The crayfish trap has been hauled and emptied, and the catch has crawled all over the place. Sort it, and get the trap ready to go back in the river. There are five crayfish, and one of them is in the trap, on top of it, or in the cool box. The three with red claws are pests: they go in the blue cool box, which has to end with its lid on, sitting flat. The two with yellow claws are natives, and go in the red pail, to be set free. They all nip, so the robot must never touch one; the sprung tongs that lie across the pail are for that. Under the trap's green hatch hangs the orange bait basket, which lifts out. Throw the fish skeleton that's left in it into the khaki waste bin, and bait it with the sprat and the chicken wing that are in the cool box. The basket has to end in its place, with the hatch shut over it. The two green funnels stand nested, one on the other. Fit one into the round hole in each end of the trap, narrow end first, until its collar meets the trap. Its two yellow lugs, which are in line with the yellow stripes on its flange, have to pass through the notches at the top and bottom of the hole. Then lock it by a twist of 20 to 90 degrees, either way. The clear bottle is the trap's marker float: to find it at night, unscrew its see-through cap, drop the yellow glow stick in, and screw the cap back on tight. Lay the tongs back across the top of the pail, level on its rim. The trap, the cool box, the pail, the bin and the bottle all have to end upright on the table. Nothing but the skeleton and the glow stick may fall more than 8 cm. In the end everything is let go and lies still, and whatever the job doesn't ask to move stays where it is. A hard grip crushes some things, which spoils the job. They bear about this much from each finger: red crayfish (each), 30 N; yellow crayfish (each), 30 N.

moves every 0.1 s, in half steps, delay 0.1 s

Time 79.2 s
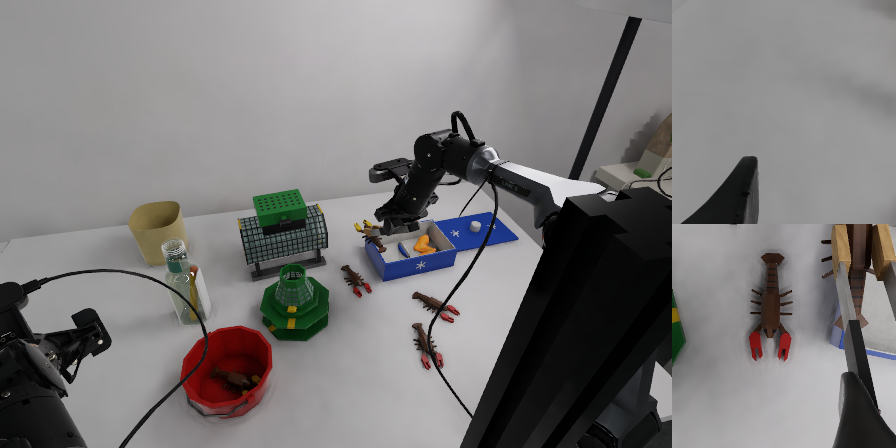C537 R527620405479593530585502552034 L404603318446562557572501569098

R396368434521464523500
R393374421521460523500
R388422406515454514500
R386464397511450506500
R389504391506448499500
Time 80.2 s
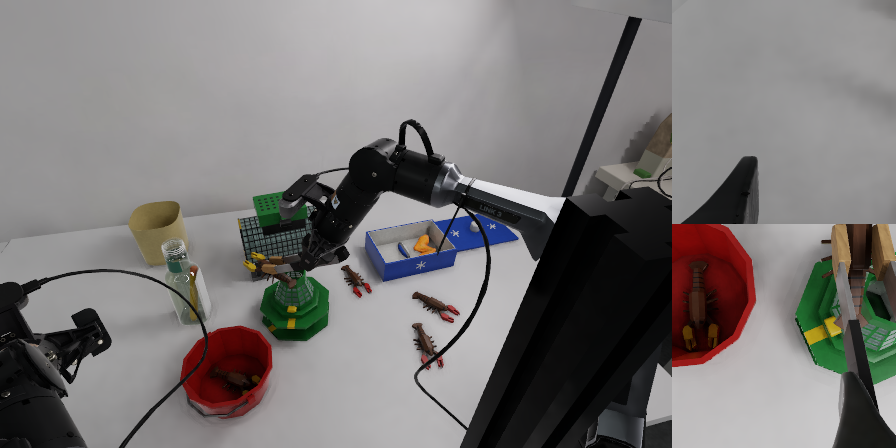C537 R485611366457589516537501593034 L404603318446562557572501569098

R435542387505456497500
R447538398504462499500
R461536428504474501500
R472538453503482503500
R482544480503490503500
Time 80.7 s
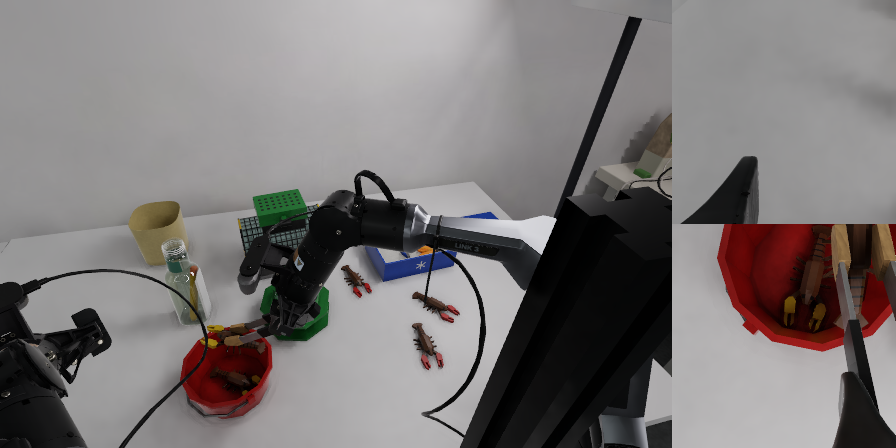C537 R474622344459591505510500599034 L404603318446562557572501569098

R486546497503496505500
R489548504
R489546506501498506500
R487542505501498506500
R487538503501500506500
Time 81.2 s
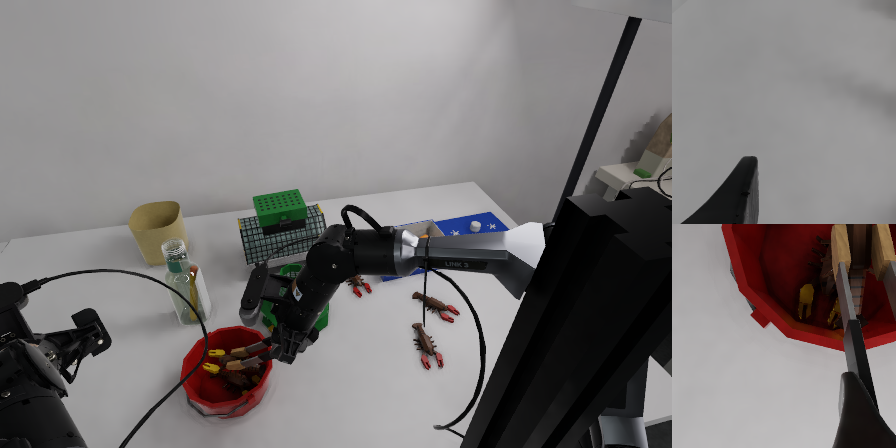C537 R474634342459591504507499600034 L404603318446562557572501569098

R489522504501500506500
R489506504501500506500
R489492504501500506514
R491492504501500504508
R493492505
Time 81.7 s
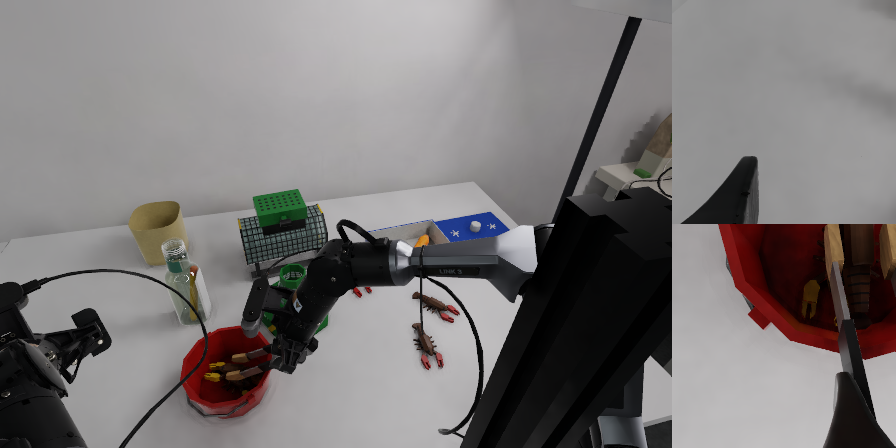C537 R473639342459591504507499600041 L404603318446562557572501569098

R493492505
R493492505
R493494503
R495494503
R497494503
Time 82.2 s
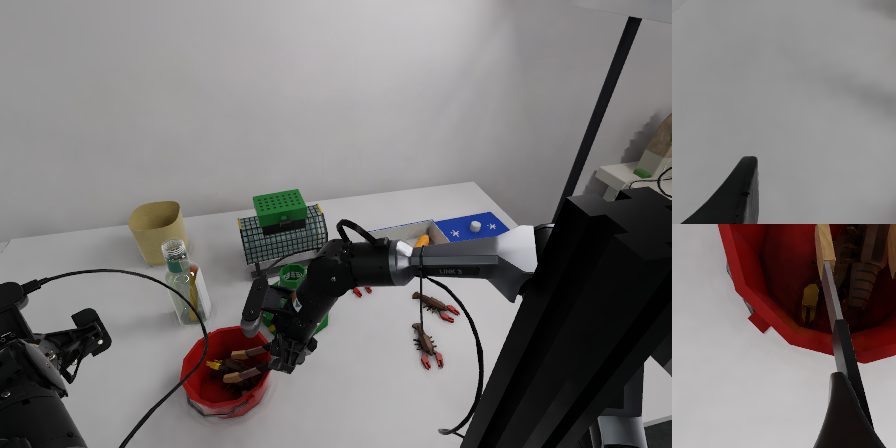C537 R472638342458591504506499600043 L404603318446562557572501569098

R497496503
hold
hold
hold
hold
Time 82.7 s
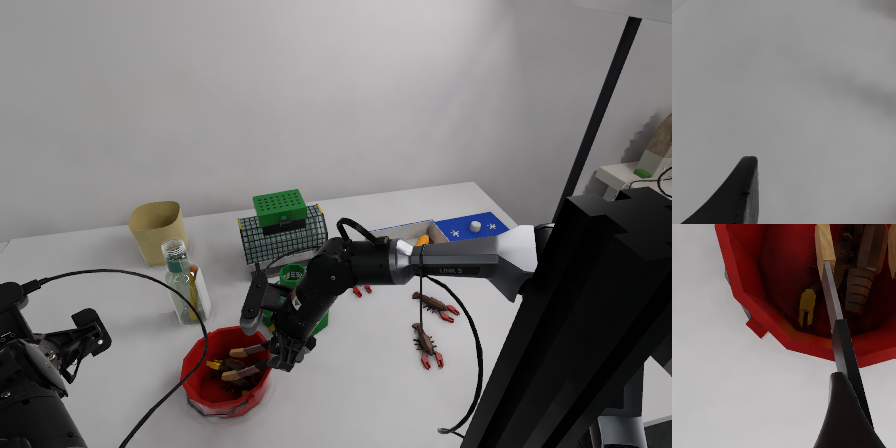C537 R472638342457590504507499600043 L404603318446562557572501569098

hold
R500470498
R502438498
R505414497502510498500
R507402497505518495500
R503434495515536497500
R499474485523548499500
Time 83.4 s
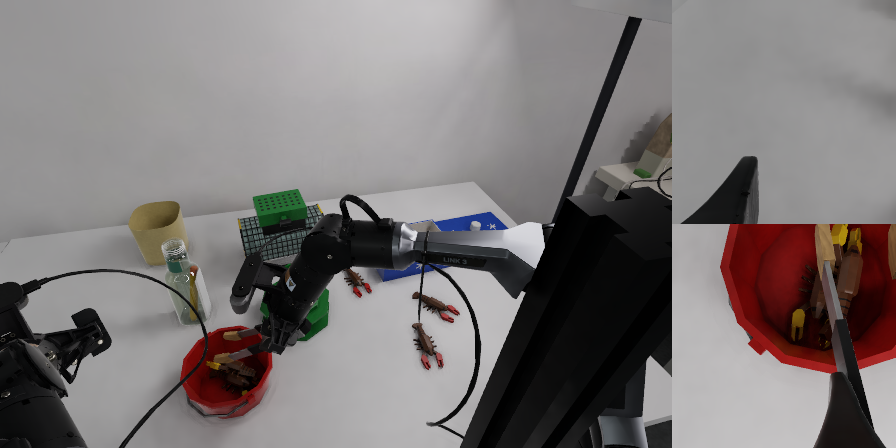C537 R470626343457590508513497599043 L404603318446562557572501569098

R486498472526552512500
R475500466529552525500
R460494460526544541500
R448484456523538552500
R440496485518532557500
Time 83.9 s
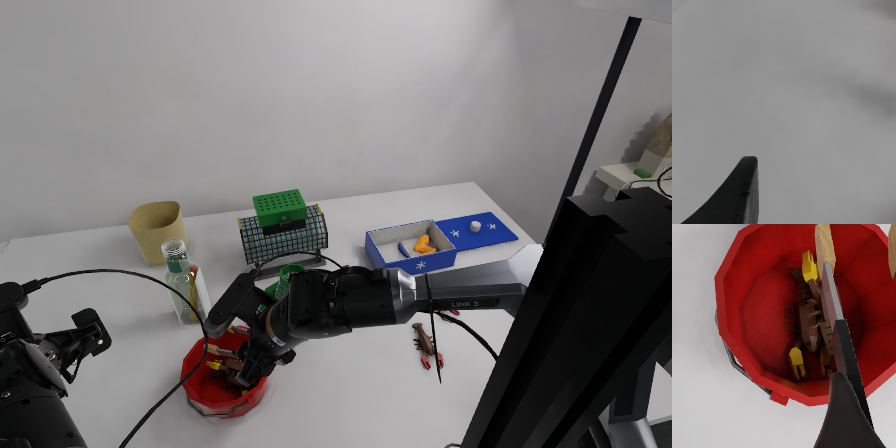C537 R465626336454581538545485588043 L404603318446562557572501569098

R434512512513528560500
R443548535508520547500
R458574542504514536500
R477576530502508519500
R492568519502504511500
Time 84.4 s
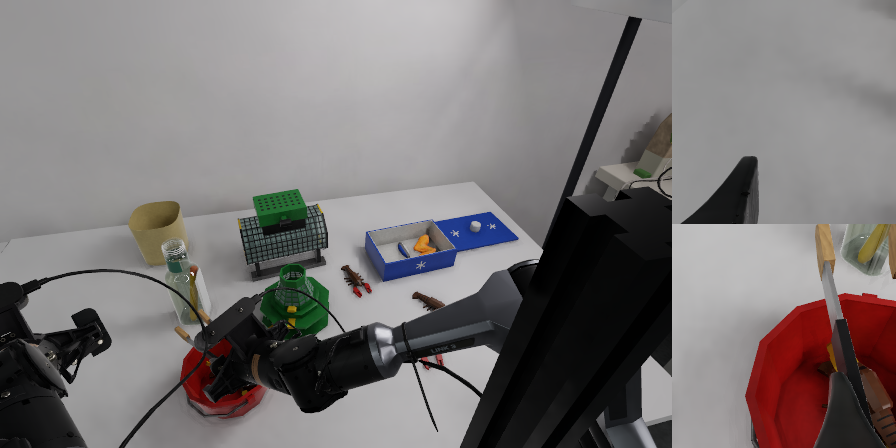C537 R454633338437559551562498578043 L404603318446562557572501569098

R500550508
R503540505
R503524505
R505512505
R507504506504502499519
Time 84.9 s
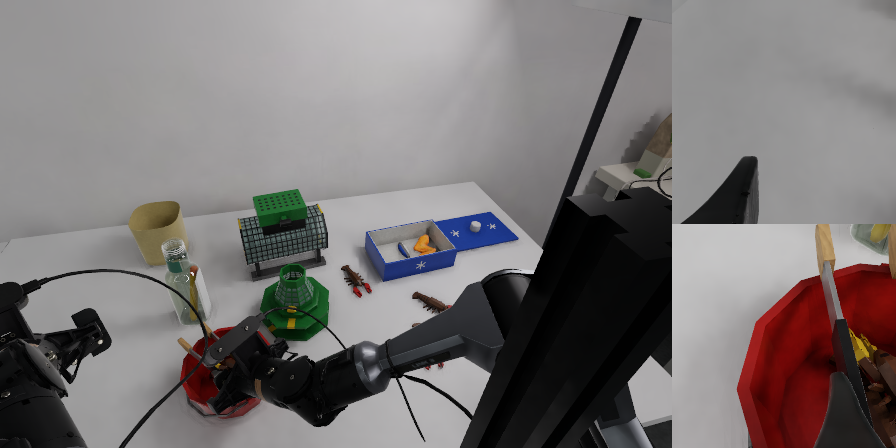C537 R452642339435557551562501578043 L404603318446562557572501569098

R507502506504502499519
R507502506504502499510
R507502506
R507502506
R507500506
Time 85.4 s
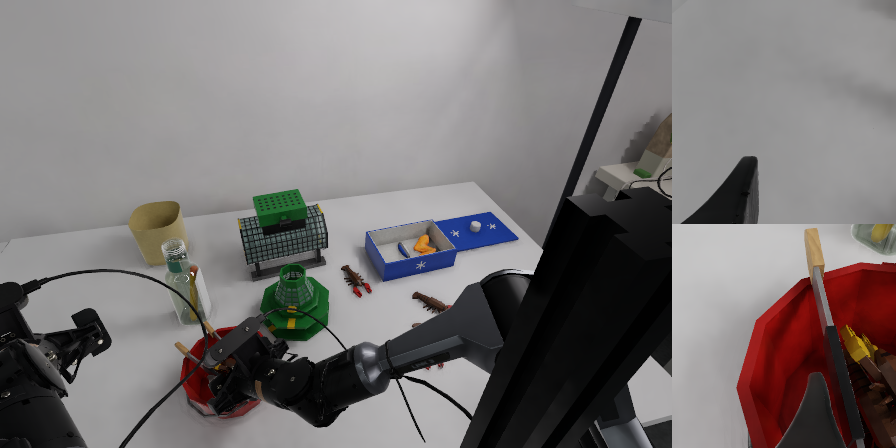C537 R452642339435557551562500578061 L404603318446562557572501569098

R505500503
hold
hold
hold
hold
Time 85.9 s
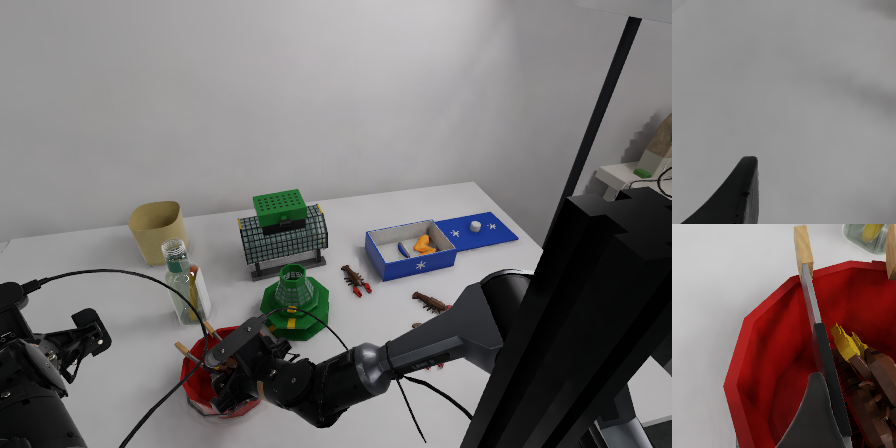C537 R453643340436556553563499578061 L404603318446562557572501569098

R500472500
R500444500
R505414515498502498500
R510390531498506498500
R528410568496516491500
R547440603496524483500
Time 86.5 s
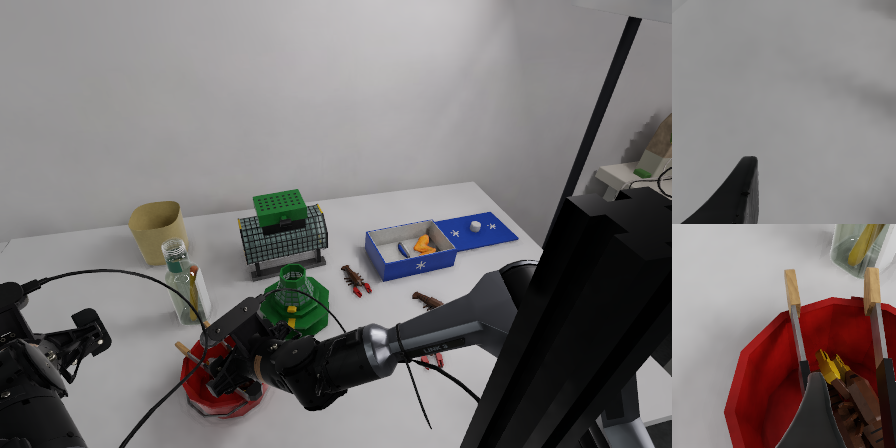C537 R454632342439558554564497576061 L404603318446562557572501569098

R565470621491528475500
R575482625486526472500
R581480614477518472506
R583478604471512475506
R576472584465502480505
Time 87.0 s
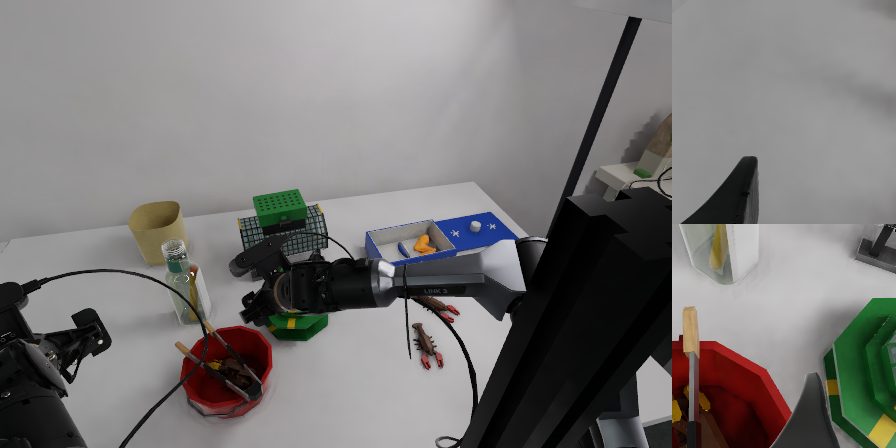C537 R469627367462572558576489564065 L404603318446562557572501569098

R567468566462494487500
R546464543468486495500
R529462527473484502500
R510468510485486505500
R498474500492490507500
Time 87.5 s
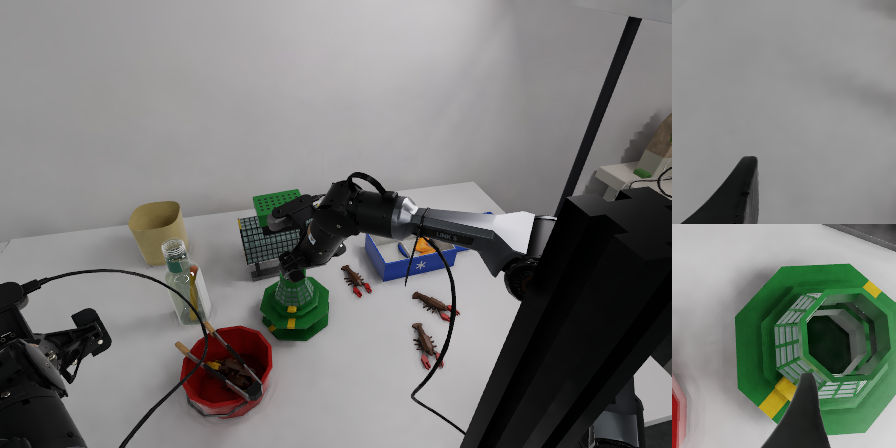C537 R483624380471587539575495566068 L404603318446562557572501569098

R490478498498494508500
R488478499500496508500
R488478499502498509500
R489478502502498509500
R489482502503498507500
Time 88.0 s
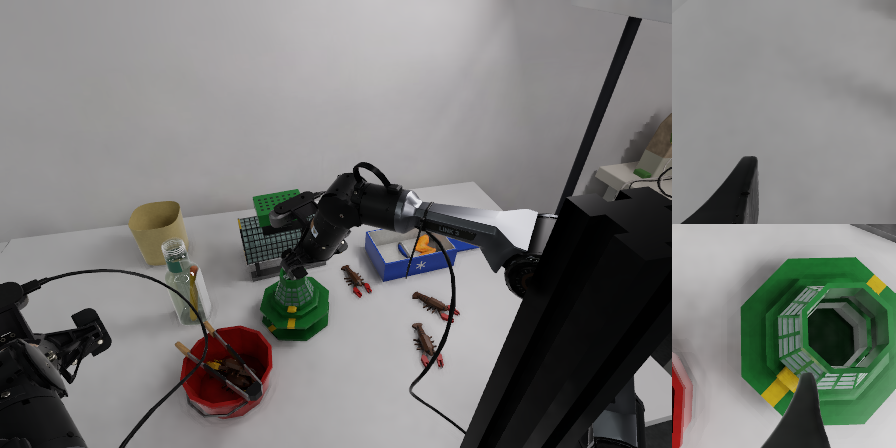C537 R483623380470588536573498568068 L404603318446562557572501569098

R491486502503498507500
R493492503
R496496501
hold
R500504500
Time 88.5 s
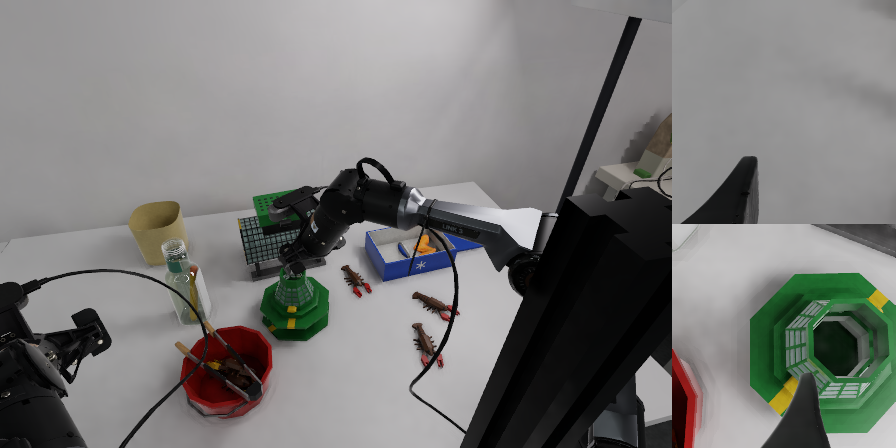C537 R482621380466587536573499569068 L404603318446562557572501569098

R502504498
R502506498
R502504498
hold
hold
hold
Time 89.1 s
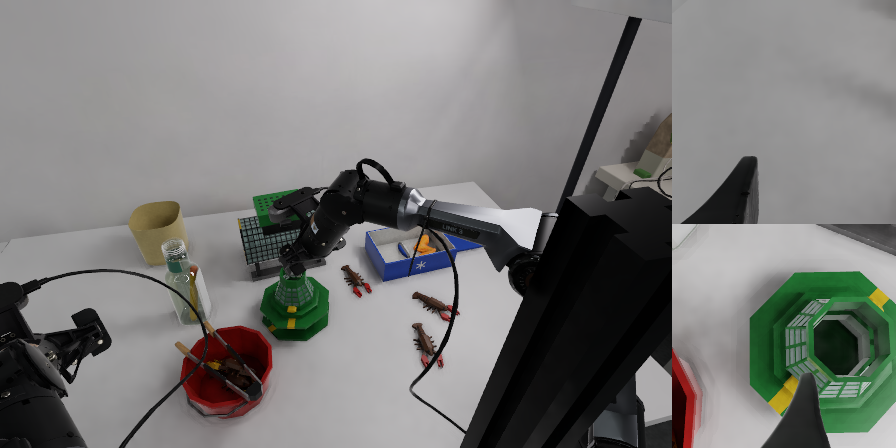C537 R482621380466587536573499569068 L404603318446562557572501569098

R488524510
R476546517
R467564521
R466572525
R469562522
R473550521
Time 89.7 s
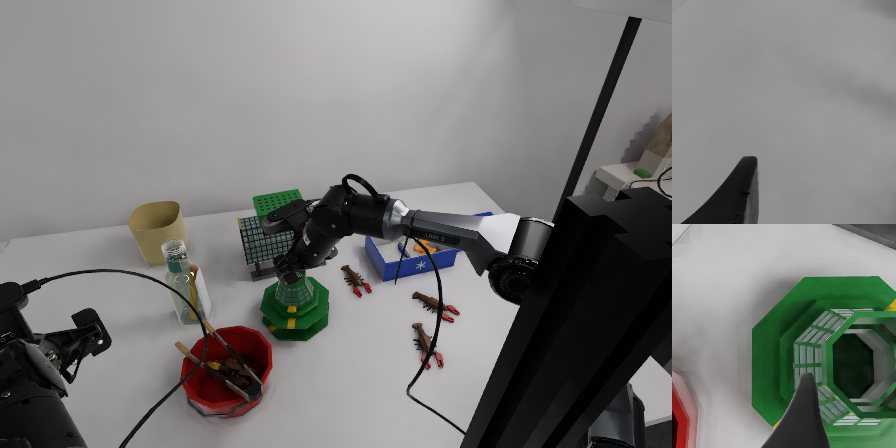C537 R478630382466587536572499570068 L404603318446562557572501569098

R482532517
R489518512
R494508509
R496506509
R496506507500502498494
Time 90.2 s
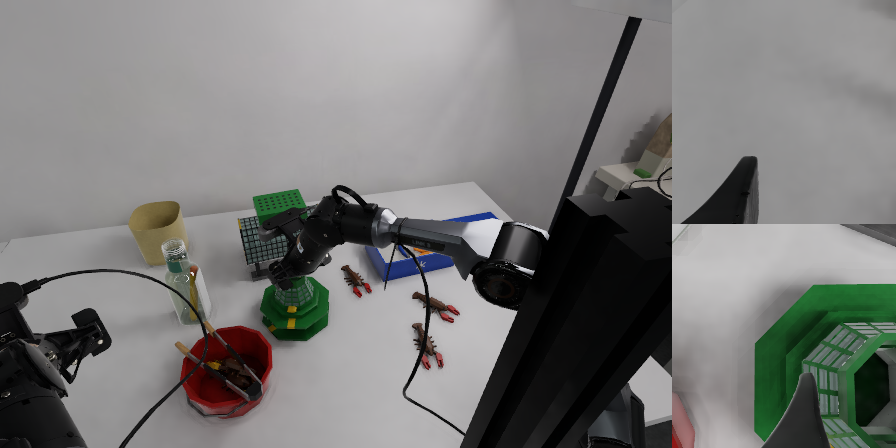C537 R475635384466587536572500569068 L404603318446562557572501569098

R499506504498502498494
R502504500498500498488
R504502499498500498488
R505502497498500498488
R505502497498500498488
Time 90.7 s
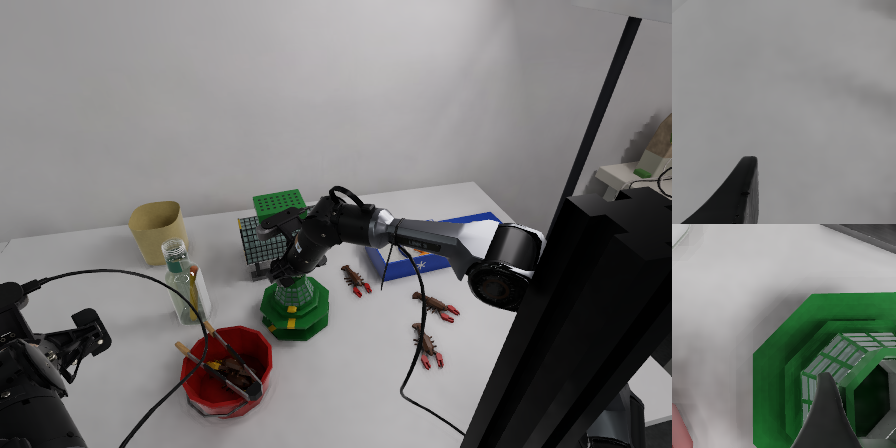C537 R475635385466587536573500569052 L404603318446562557572501569098

R501502496498500498488
R501502496498500498494
R501502496498500500494
R501502496500500500494
R501502496500500500504
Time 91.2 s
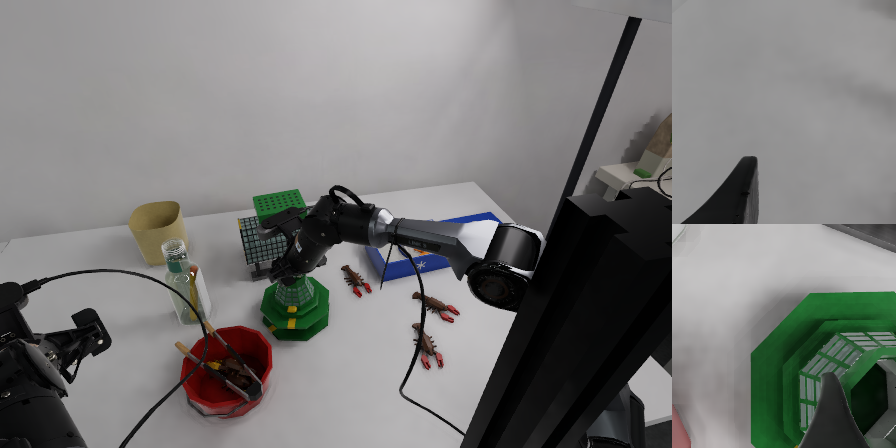C537 R475635385467587536573499569050 L404603318446562557572501569098

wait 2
R502472498 L514500528508506493490
R502442498 L527498555513512487490
R502408498 L550498591522518476478
R498382500 L564494610525522471483
R484390497492510519500 L586494619526524465474
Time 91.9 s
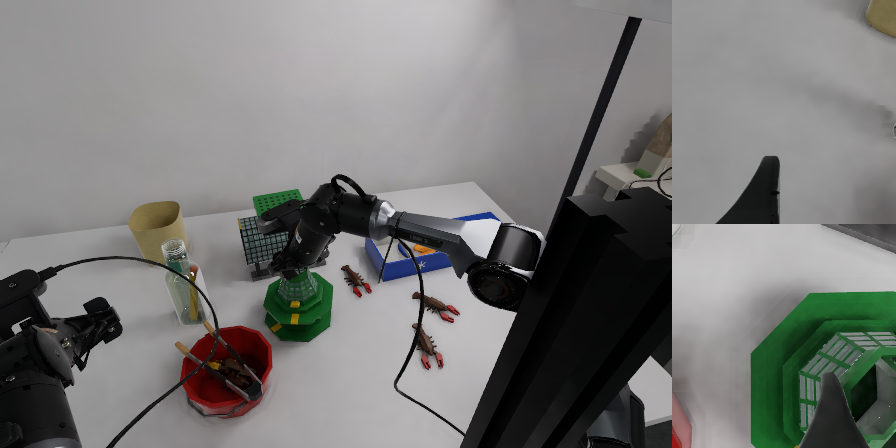C537 R476628385470589535574498567050 L409604327456563565577489563077

R475412492481520529500 L599494618524526464482
R469440491469530536500 L613496609521526462476
R467456491464536541500 L620496598519524461484
R467462493462538543500 L614496578514522466482
R464460494459540544500 L605496562511518468489
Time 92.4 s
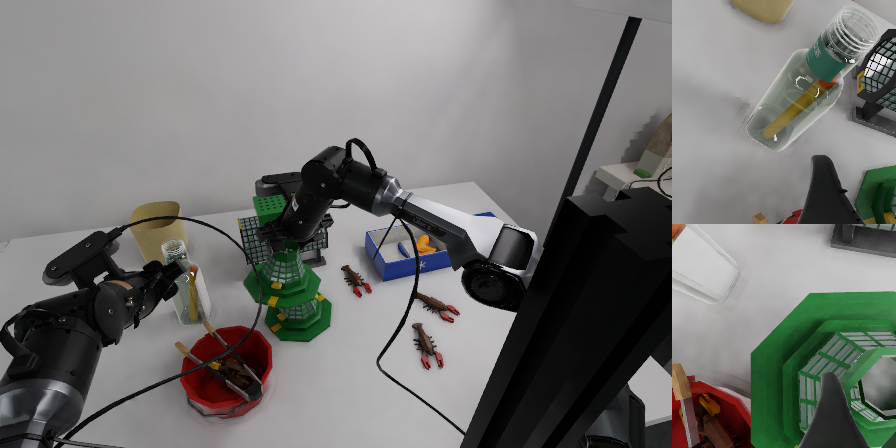C537 R473616382461588527582521553050 L431605350486561578581461545039

R462462496459540546500 L581496542508512475490
R460464495459538546500 L563496530506510481495
R462472498459540544500 L537494518505506489500
R463476500459540544500 L520494511503502495500
R468480505460542542500 L509494506
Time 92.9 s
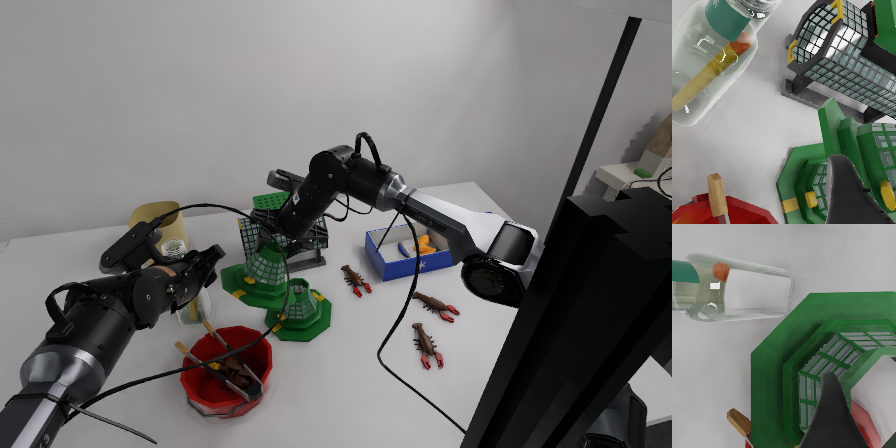C537 R467616380447584514585550518050 L444606357501560580577449538027

R472478508460544542500 L505494505
R477482509463542539500 L501494504
R482476515467540538500 L501494504
R486468517476534534500 L502496502
R488462518483528529500
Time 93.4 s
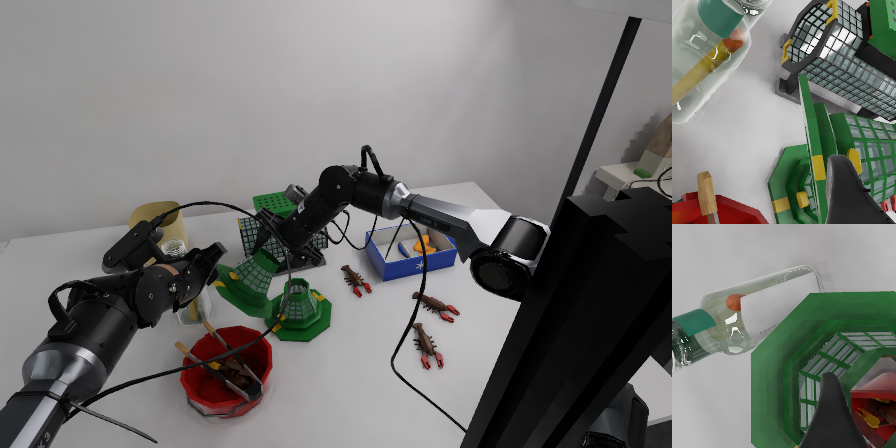C537 R464621379437577508574563478050 L445606357501560580576447538027

R488458516493518521500
R489456512498510516500
R491456512503506515500
R492456510505504513500
R491456512505504513500
